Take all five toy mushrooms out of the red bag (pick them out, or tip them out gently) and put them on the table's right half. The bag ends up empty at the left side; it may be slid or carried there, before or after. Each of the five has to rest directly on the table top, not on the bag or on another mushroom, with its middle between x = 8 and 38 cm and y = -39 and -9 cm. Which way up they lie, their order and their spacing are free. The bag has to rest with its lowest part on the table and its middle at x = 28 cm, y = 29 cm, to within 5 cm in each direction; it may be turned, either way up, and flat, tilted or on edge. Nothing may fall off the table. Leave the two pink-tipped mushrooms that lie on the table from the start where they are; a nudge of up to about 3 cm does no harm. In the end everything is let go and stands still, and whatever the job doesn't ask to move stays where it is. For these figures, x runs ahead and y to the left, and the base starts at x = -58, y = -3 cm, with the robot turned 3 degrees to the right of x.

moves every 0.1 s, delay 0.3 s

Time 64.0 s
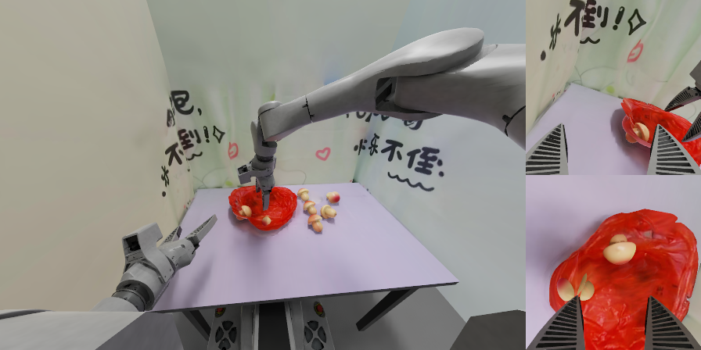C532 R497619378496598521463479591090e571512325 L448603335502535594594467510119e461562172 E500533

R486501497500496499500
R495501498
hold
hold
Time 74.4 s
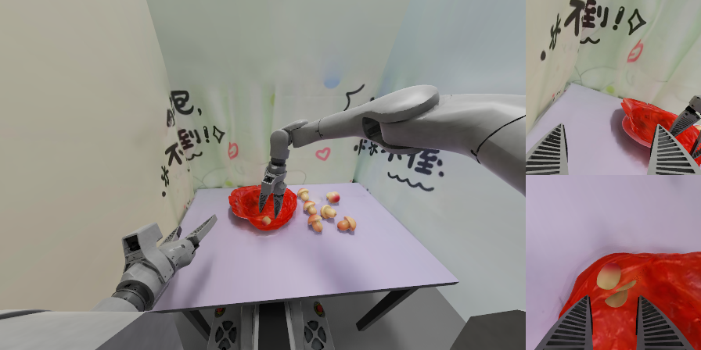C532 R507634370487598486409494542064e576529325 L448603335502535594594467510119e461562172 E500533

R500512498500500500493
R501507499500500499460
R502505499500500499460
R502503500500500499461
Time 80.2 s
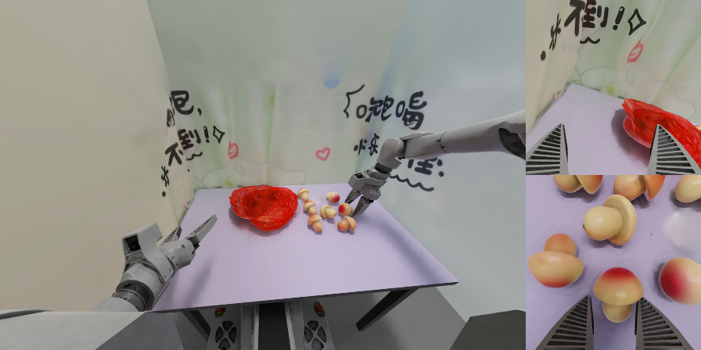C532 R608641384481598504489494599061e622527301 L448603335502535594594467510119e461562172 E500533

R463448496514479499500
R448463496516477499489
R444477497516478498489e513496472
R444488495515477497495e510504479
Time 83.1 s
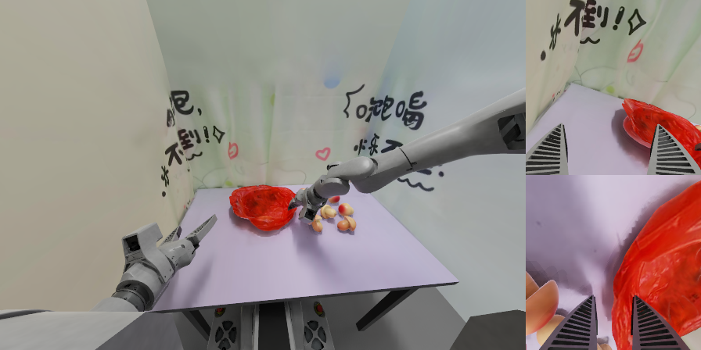C532 R540639382481587546410466527049e619519304 L448603335502535594594467510119e461562172 E500533

R501501500500500500493
hold
hold
hold
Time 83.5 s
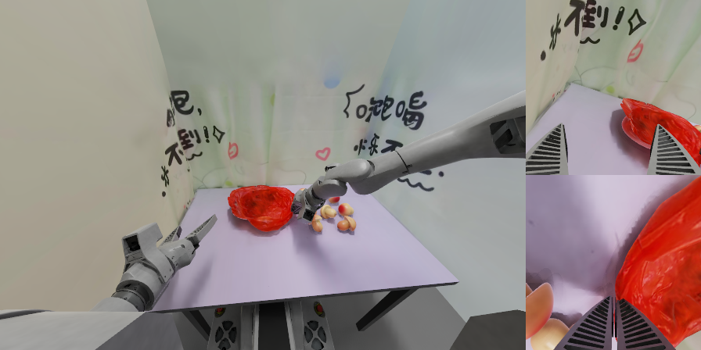C532 R539640382481587546410466527002e618521305 L448603335502535594594467510119e461562172 E500533

R495499499
R489499499
R477498498
R468499496
R458501495
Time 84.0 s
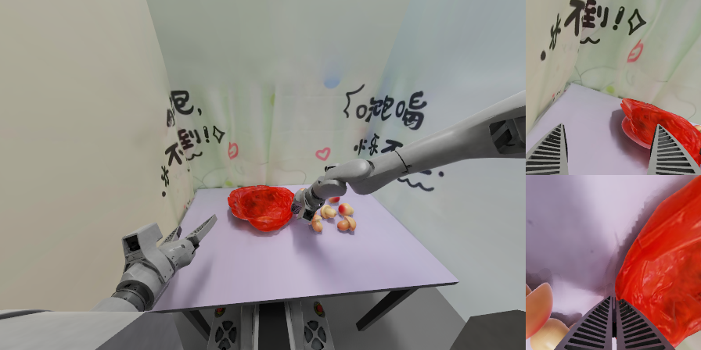C532 R538640382481586547410466527001e617522306 L448603335502535594594467510119e461562172 E500533

R453503494
R451503494
R451504493e467518520
R453504493e467519517
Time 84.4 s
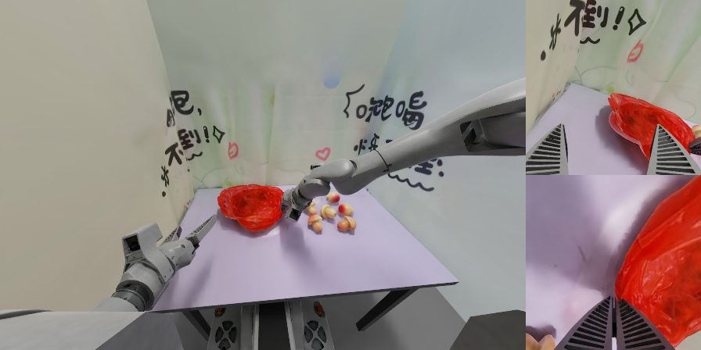C532 R524639382481586547410466527001e609524312 L448603335502535594594467510119e461562172 E500533

R455505493
R461504494
R467503495
R478503496
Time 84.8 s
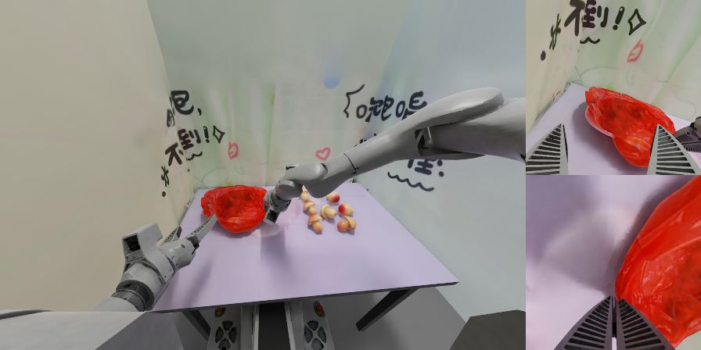C532 R505639380481586547410466527001e596529319 L448603335502535594594467510119e461562172 E500533

R485502497
R493502498499500500540
R497502499499500500540
R499501498500500500537
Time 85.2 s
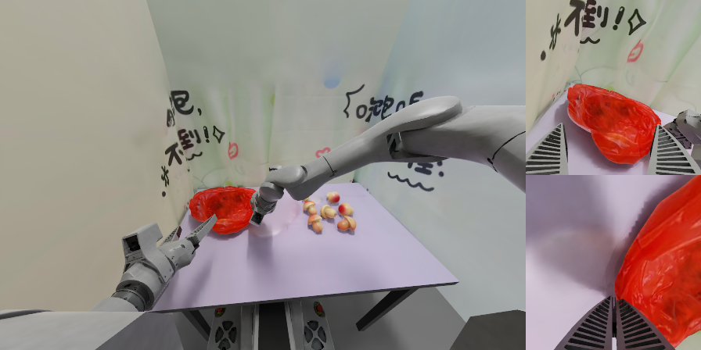C532 R494640379481586547410466526001e587532323 L448603335502535594594467510119e461562172 E500533

R498500497500500500515
R499500498500500500506
hold
hold
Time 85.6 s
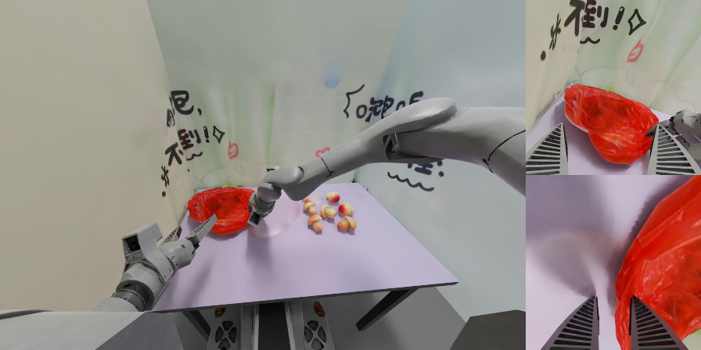C532 R493641379481586546410466527046e586533323 L448603335502535594594467510119e461562172 E500533

R501494496
R503487493
R506471487
R509458482
R509455482
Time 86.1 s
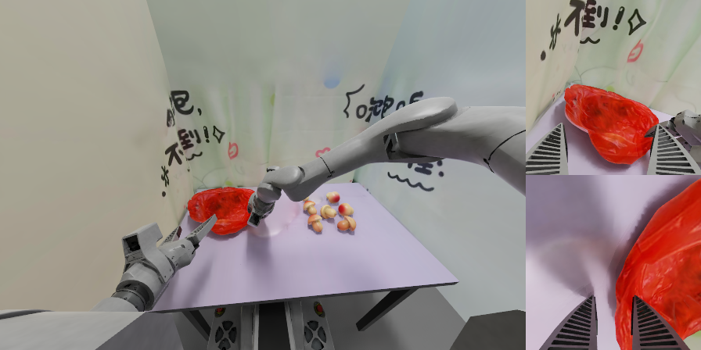C532 R493640377481587546410466526049e586532323 L448603335502535594594467510119e461562172 E500533

R509457484
R507468488
R505478494
R502489498e505499498
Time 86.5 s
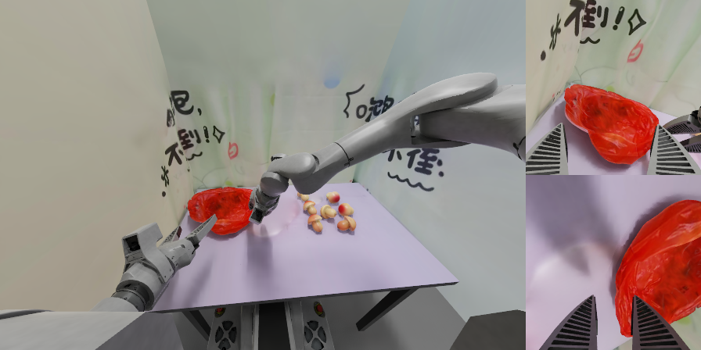C532 R496626369481587546410466526049e591524322 L448603335502535594594467510119e461562172 E500533

R501495501e503502499
hold
hold
hold
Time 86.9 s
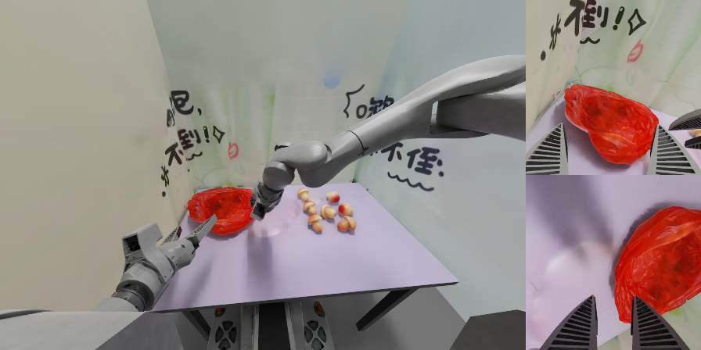C532 R498618367481587546410466527049e594519321 L448603335502535594594467510119e461562172 E500533

hold
hold
hold
hold
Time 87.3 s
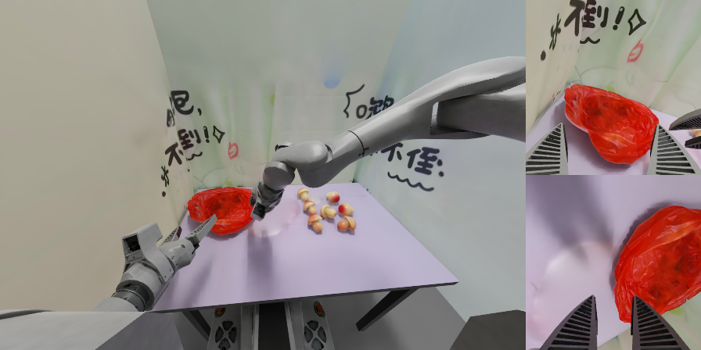C532 R498618367481587546410466527049e594520321 L448603335502535594594467510119e461562172 E500533

hold
hold
hold
hold
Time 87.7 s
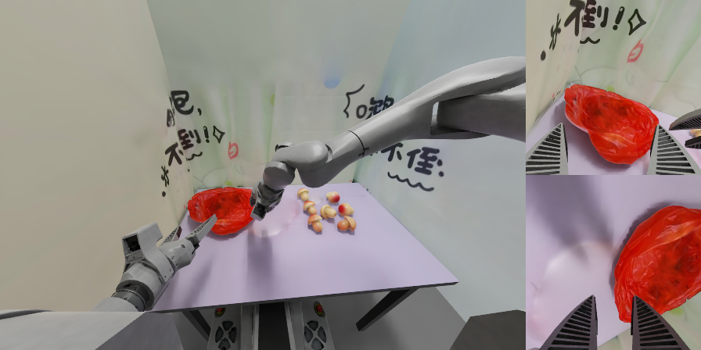C532 R498618367481587546410466527049e594520321 L448603335502535594594467510119e461562172 E500533

hold
hold
hold
hold
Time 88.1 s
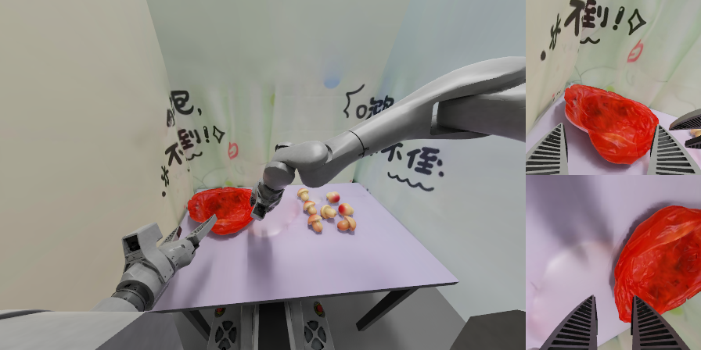C532 R498618367481587546410466527049e594520321 L448603335502535594594467510119e461562172 E500533

done
